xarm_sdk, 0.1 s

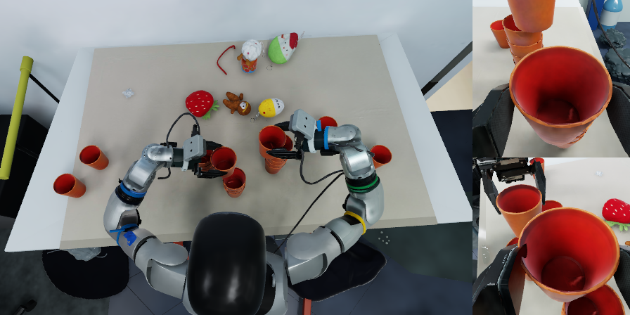R 284 -115 272, 27 86 -43, 95 -30 0, 66. L 260 16 221, -1 -93 -36, -100 1 0, 66. Camera 2 1 872, 38 -3 -93, -9 -100 0
right.set_servo_cartesian([284.1, -114.6, 272.0, -179.7, -64.3, 72.1])
right.set_gripper_position(689)
left.set_servo_cartesian([260.5, 16.3, 221.3, -180.0, -69.0, -90.4])
left.set_gripper_position(683)

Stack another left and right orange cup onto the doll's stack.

right.set_servo_cartesian([284.1, -113.4, 274.0, -179.2, -64.8, 71.7])
right.set_gripper_position(573)
left.set_servo_cartesian([237.8, -8.3, 216.0, -181.4, -69.5, -94.8])
left.set_gripper_position(573)
